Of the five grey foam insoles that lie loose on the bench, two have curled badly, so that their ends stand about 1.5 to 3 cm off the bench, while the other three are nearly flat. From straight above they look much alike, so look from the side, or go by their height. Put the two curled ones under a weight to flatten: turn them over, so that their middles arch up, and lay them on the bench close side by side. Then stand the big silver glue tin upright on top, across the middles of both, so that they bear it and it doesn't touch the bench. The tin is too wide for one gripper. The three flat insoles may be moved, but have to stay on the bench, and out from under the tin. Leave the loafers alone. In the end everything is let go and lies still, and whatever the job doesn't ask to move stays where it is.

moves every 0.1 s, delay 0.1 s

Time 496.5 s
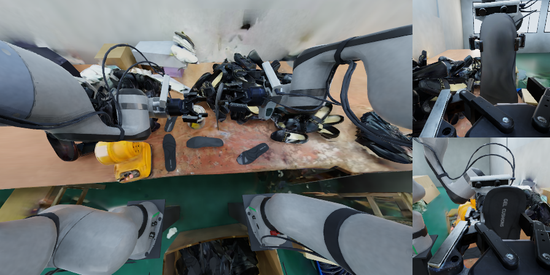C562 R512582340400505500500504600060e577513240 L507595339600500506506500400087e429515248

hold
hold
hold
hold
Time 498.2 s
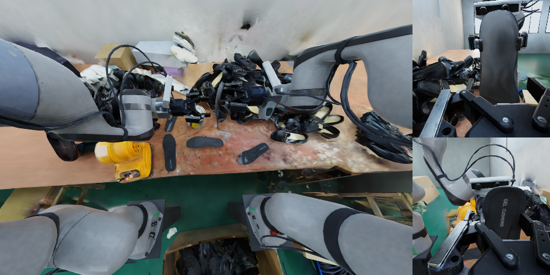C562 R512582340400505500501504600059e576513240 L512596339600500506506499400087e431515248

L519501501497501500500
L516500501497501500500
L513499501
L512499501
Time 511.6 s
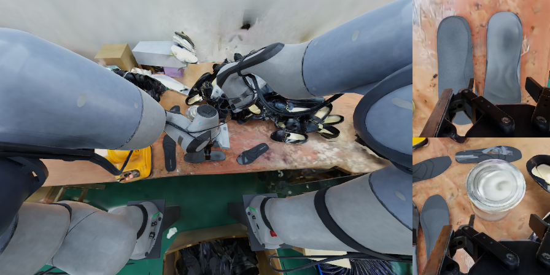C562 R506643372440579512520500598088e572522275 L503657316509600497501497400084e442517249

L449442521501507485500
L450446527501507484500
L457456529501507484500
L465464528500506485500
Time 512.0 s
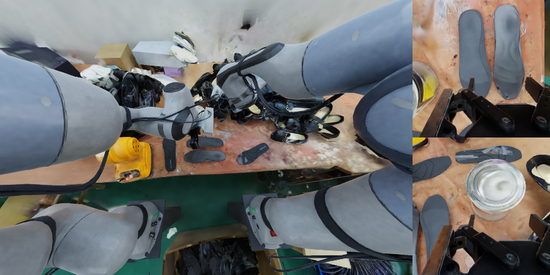C562 R506643372440579512520500598088e572522275 L488642325523597496495497400084e436514239

L473470527500506485500
L479474530499506485500
L480475533499506485500
L481478535499505485500
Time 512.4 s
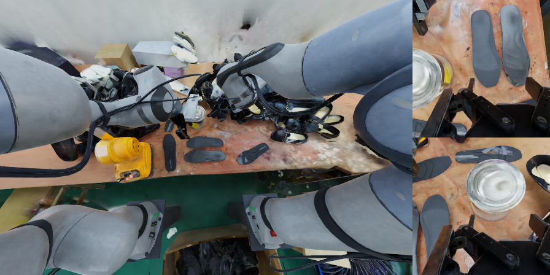C562 R506643372440579512520500598088e572522275 L480636333533594494491497400084e432513238

L482482540499505485500
L484487543499506485500
L485489544499506485500
L487493547499506485500
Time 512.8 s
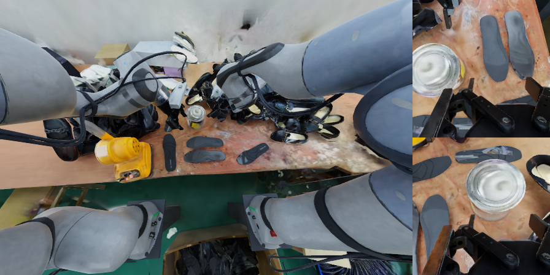C562 R506643372440579512520500598088e572522275 L473630343544589492487497401084e431514245

L487495549500505485500
L488496550500505486500
L490500551500504488500
L492504552500504489500
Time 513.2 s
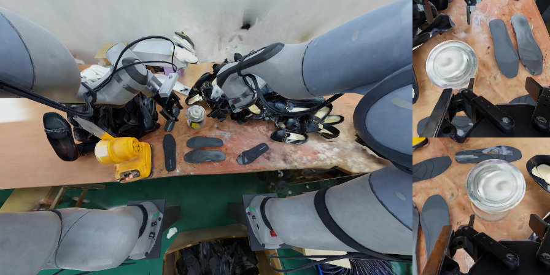C562 R506643372440579512520500598088e572522275 L467629355553584489483497401084e430518257

L495506550501504490500
L500512549501503492500
L504516545501502493500
L506517540502502494500
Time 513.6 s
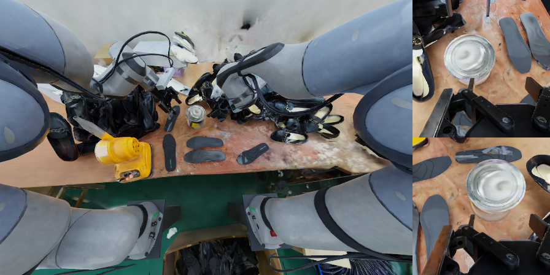C562 R506643372440579512520500598088e572522275 L465633368556582487482497402084e429523270

L507512529502502494500
L507510523502502495500
L508507518502501495500
L509506515502501495500
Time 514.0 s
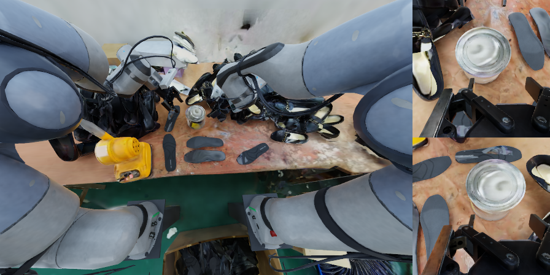C562 R506643372440579512520500598088e572522275 L465638375557581486481497402084e429528278

L510505513502501495500
L509505512503501495500
L509503511503501495500
L509503510503501496500
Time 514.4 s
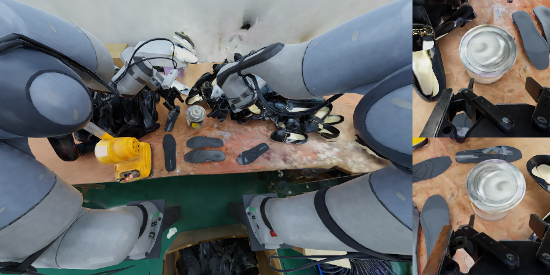C562 R506643372440579512520500598088e572522275 L466641377557581486481496402084e429531281

L509503510503501496500
L509504509503501496500
L509503509503501496500
L507502508503500496500
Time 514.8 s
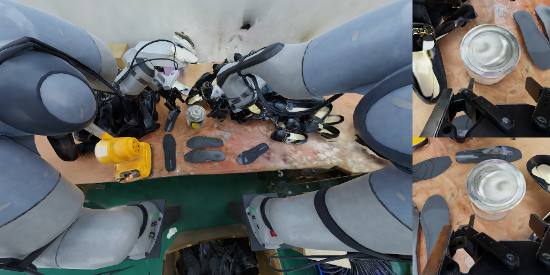C562 R506643372440579512520500598088e572522275 L467642378558580485480496402084e429532282

L506500508504500496500
L506498507504500496500
L506497507504500496500
L505497507504500496500
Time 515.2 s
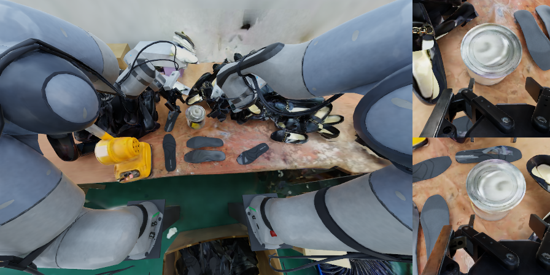C562 R506643372440579512520500598088e572522275 L468643378558580485480496402084e429532283

L505497507504500496500
L505497506504500496500
L505497506504500496500
L505497506504500497500
L505497506504500497500
L505497506504500497500
L505497506504500497500
L505497506503500496500
L504498504503500497500
L502499503
L501499502
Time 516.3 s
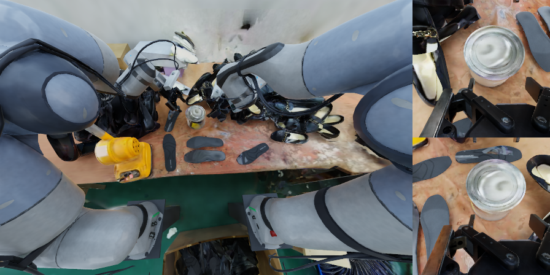C562 R506643372440579512520500598088e572522275 L468643379559580487480498402084e429532283

L501499501
L501499501
hold
L501499501
L501499501
hold
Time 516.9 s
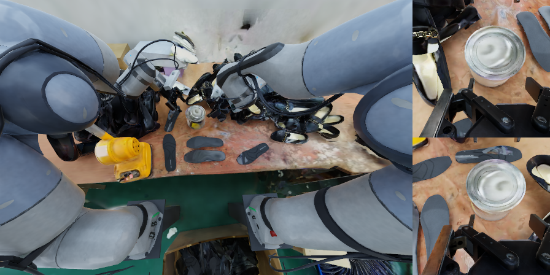C562 R506643372440579512520500598088e572522275 L469642380559579487480499402084e429532283

hold
hold
hold
hold
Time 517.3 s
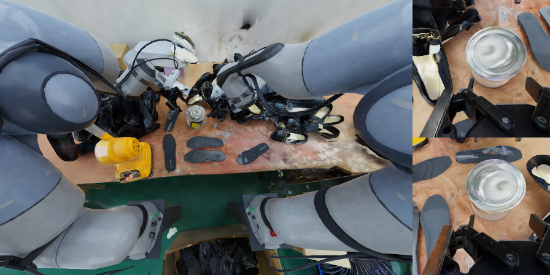C562 R506643372440579512520500598088e572522275 L469642380560579488480500402084e429532283

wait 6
R500502500 L500502500
R499505500 L500504500
R497511501 L500511500
R495518502 L499517501
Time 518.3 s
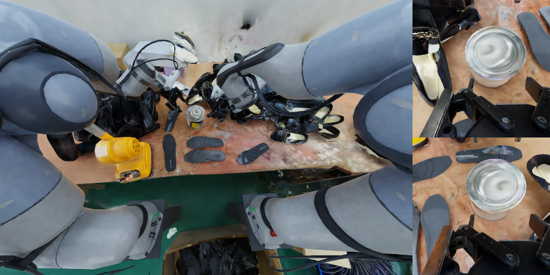C562 R506643372440579512520501598088e572522276 L469643380560579488480500402084e429533283

R492527503 L500527501500501500500
R489534505 L501533502
R486539508 L503537501
R483540510503501501500 L505538501
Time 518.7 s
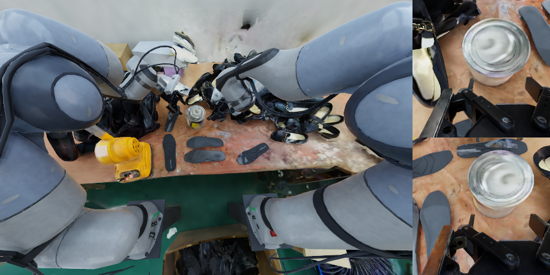C562 R506651370441580510520503598088e572524280 L469651379560579488480500402084e429535286

R481536513503502501500 L508534501
R480531514503502502500 L510528500
R479522515504501502500 L512519500
R478516515504501501500 L514512500
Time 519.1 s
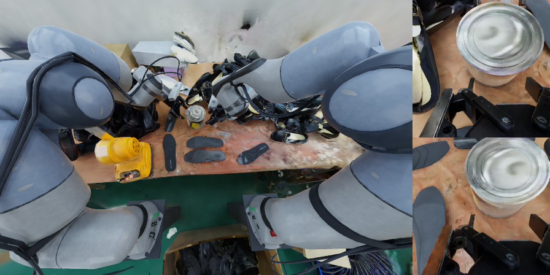C562 R503660370441580510520503598088e571529286 L471661379560579487480500402084e430539289

R477509516504501501500 L515506499
R475505515504501501500 L516503499
R475503514503502501500 L516502498
R475503513503502501500 L518502497
